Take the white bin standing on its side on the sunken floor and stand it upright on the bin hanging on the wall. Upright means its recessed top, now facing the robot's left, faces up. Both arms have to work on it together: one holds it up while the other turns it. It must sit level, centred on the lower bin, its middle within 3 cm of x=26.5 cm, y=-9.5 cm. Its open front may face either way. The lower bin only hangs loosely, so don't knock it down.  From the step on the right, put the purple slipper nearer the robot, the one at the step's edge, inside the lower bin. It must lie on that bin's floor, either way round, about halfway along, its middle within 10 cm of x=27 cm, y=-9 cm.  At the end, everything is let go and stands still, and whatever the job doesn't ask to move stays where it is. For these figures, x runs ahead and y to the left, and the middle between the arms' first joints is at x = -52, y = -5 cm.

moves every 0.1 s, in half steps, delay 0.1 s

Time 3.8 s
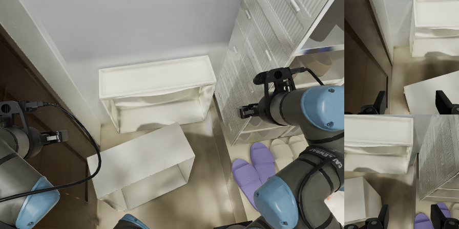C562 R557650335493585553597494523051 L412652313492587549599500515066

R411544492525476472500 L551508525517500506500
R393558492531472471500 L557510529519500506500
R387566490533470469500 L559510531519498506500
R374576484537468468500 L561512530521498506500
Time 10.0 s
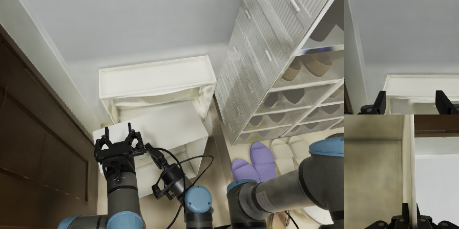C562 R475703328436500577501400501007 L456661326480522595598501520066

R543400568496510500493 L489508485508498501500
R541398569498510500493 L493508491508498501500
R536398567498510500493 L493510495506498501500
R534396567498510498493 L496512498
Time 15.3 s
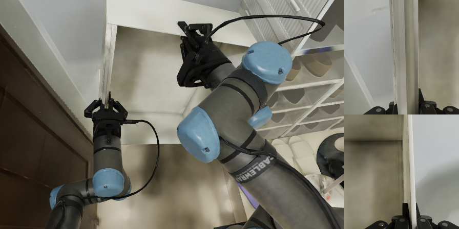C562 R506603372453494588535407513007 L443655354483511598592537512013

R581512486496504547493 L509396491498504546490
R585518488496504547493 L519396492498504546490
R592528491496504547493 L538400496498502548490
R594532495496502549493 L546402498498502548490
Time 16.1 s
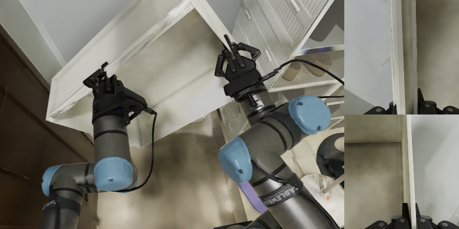C562 R537612369466473590582444514007 L456619353483504598556583506013

R577574507496502547493 L581436511498502546490
R573584509496502547493 L586444514498502546490
R565602524496500547493 L589462528498500546490
R556610537498500546493 L588474540498500546490
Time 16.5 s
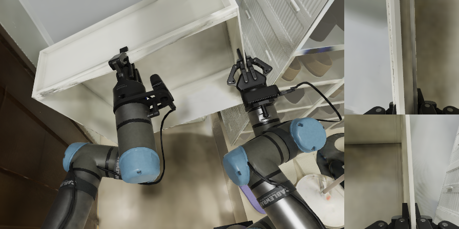C562 R550625370476466591595471515007 L471608355484501599529596504013

R542614560498500540493 L578492563498500542490
R531610575495500537493 L570502578500500538490
R515594601496500526493 L546514602498500526490
R505578614498500520493 L529516614500500520490
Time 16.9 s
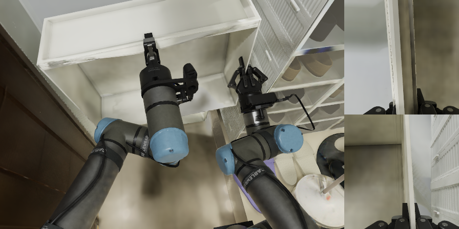C562 R558644382485462591599496515007 L485608367484498599503600502013

R492554629499500508493 L504518626501500508490
R488540632 L490520629
R482534632 L480524628
R482536626 L479524624
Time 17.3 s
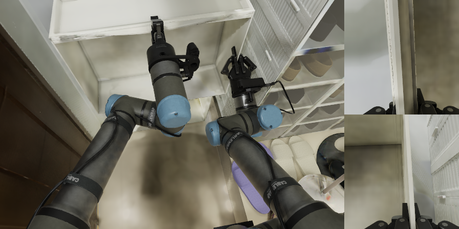C562 R556653405487461591599502516007 L486612390484498599497600502013

R485538602 L483524602
R489538581 L487524580
R493536553 L491522551
R494532539 L493518537
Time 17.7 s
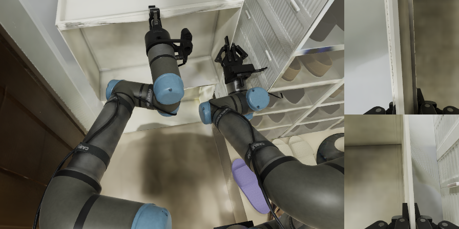C562 R553659422487461591599502516007 L483618408484498599497600501013

R500526518 L498514518
R499522510 L497510508
R500516504 L498504500
R500514502 L498502500
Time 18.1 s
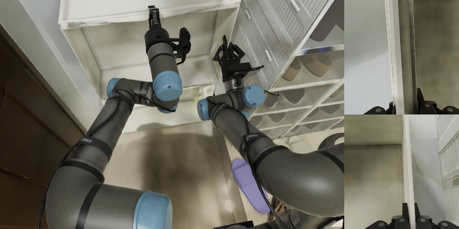C562 R553662426487461591599502515007 L482621412484498599497600502013

R502512500
R502510500
R502510500
R502508500 L500496498
R502508500 L500496498
R502508500
R502508500
R502508500
R502508500 L498498498
R502510502 L498500498
R502512502 L498502498
R502512500 L498502498
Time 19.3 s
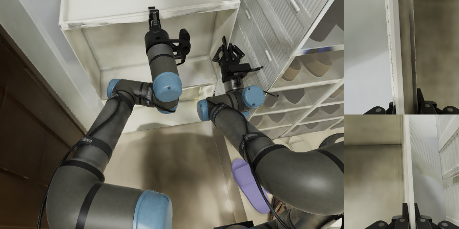C562 R552663426486461591599502516006 L482622412484498599497600502013

R502512500 L498502498
R502512500 L498504500
R502510502498502500526 L498502500500500500538
R502508500498502500526 L496502500500500500538
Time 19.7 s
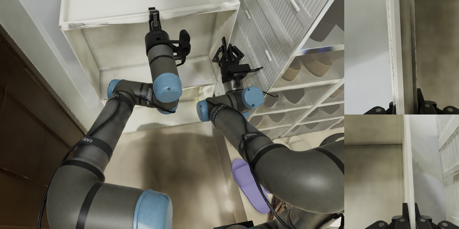C562 R552664426486461591599502516006 L483622412484497599497600502013

R502506500498502500526 L496500498500500500537
R498506500500500500515 L500504500498500500524
R498504500 L500504500498500500511
L500506502
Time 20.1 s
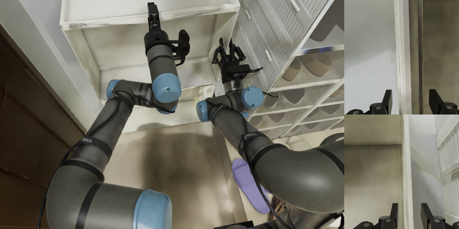C562 R553665426487461591599503515032 L482622412484497599497600503051

hold
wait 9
R501500490 L501500490
R502500480 L502500480
R508500453 L508498453
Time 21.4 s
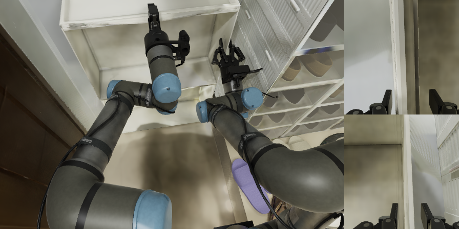C562 R553665425487462591599503515032 L482623411484498599497600502051

R510498437 L512494435
R513504418500502504500 L512494417
R510510415499504506500 L508494411
R507530423496510518494 L495494422498500498500
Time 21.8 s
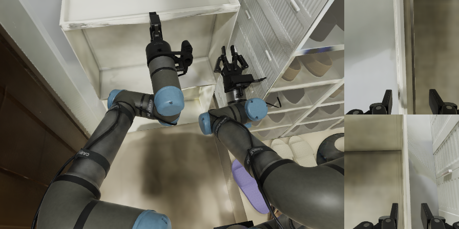C562 R555666414489461592599504514032 L484623399484498599497600502051

R504546437494514527494 L482492437
R504574455492522541494 L466490459494500497500
R506590461490528547500 L459490468494500497500
R513606465489532553500 L453490474492500497500
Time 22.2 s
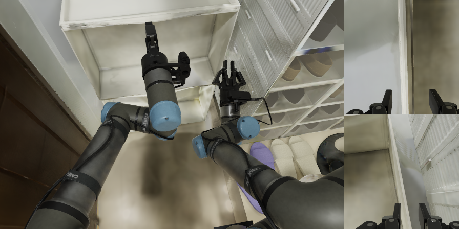C562 R556675402505464593597523503026 L480622389484501599498600499051

R519612462489532553500 L453492474492500497500
R527616461491534553500 L451492474492500497500
R528618457493536551500 L451492474492500497500
R532618453497540551500 L451490474494500497500
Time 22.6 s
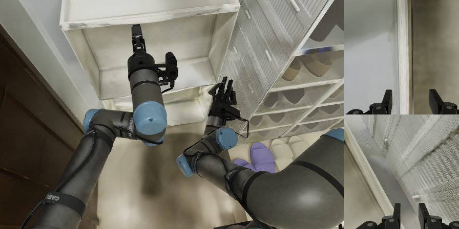C562 R559695395535477591582553481026 L472621384484507599500600493051

R533618449498540548500 L451490474492500497500
R533616445502544548500 L451492472493500495500
R533616443504544546500 L451492472491500495500
R532614437510548543500 L453494472493500495500
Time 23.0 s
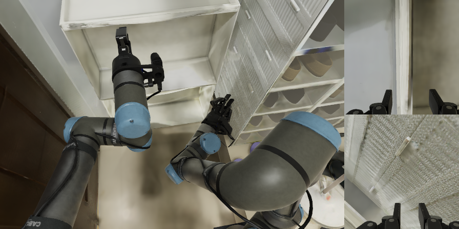C562 R566717386563493577554575462026 L463620380485512598503599488051

R532612435512548539500 L453492472492500497500
R532610431515552535500 L455494470494500497500
R530608429517552533500 L455492470492500497500
R529606427521554530500 L455494472494500497500
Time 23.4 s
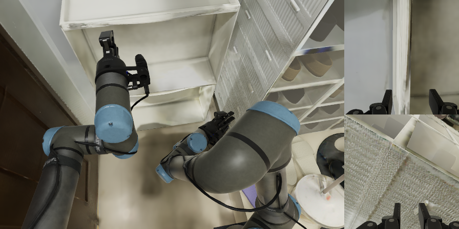C562 R572737373584506554521588457026 L454619375485518597506598483051

R527606427521554528500 L455494472494498497500
R529606427522554524500 L455496472494498497500
R529608427524556522500 L455496470492498497500
R531608427526556520500 L455496470491500495500
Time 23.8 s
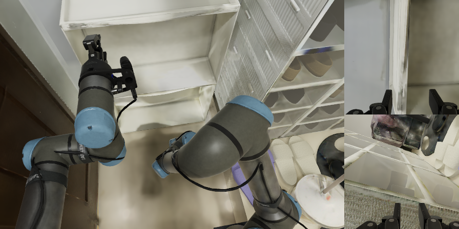C562 R577757360596517524492594468026 L446619370484522596508597479051

R532610429526558520500 L457494470493500495500
R534610431526556518500 L457494470494500497500
R532612433526558516500 L457496470494498497500
R530602439523550514500 L461496471494498497500
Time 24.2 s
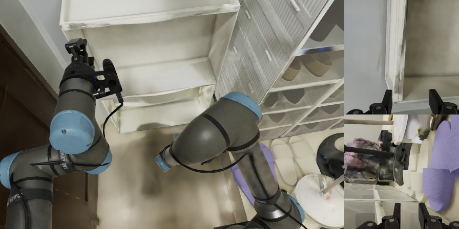C562 R583777347596527493472596490026 L438618364485528595511596474051

R527592447519546512500 L466496475496498496500
R521564464515532509500 L476496482
R514546477511522507500 L483498488498500498500
R507520489504510504500 L493498495
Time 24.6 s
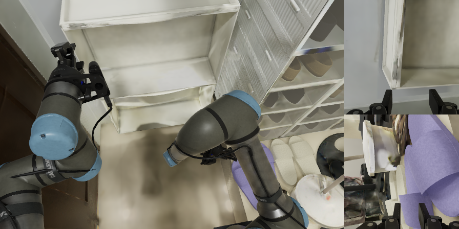C562 R587792338589536472465593510026 L432618360484531594513595471051

R504508496 L498498498
R502500500 L500496500
L500496500
L500496500
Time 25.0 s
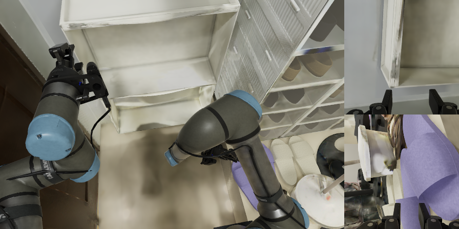C562 R587794337588538470464593512026 L432618360485531594514595471051

L502496500
L500496500
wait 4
R502504500
R502510500
R508520499
R512526497
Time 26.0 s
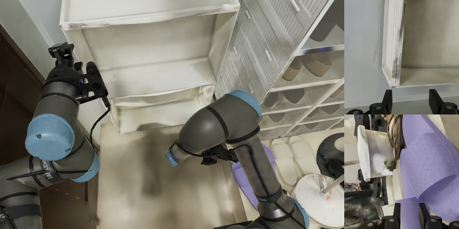C562 R588795337588537469465593512026 L431618360485531594514595471051

R518530496
R518530494
R522528494
R524526494
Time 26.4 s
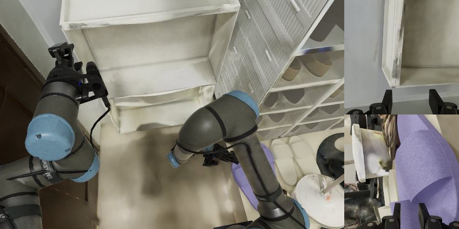C562 R591800336587538469464593512026 L431618360485531594514595471051

R529524491
R531522489
R533518487
R531516489
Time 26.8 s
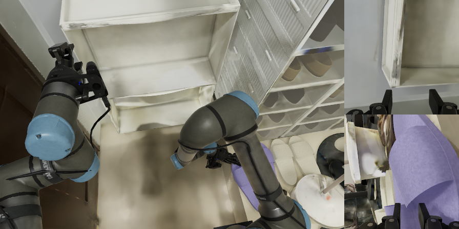C562 R596804335587538469464593512026 L431617360485531594514595471051

R531514489
R529514489
R523510492500500500473
R518506494500500500473
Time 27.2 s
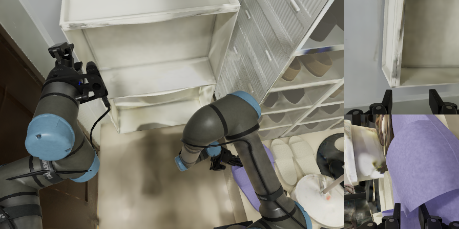C562 R601807333587538469464593512026 L431617360485531594514595471051

R508502497500500500475
R504500496500500500485
R502500498500500500486
R500500498500500500487
